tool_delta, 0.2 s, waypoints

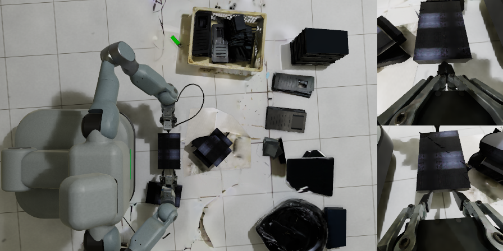R -62 1930 -291, 0 79 61, 100 1 -1, 52. L -63 1929 -75, -1 76 -65, -100 0 2, 0. Camera 2021, 3 100 -2, 100 -3 0

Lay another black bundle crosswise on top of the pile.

R544514476495508505499 L541467479497500510500
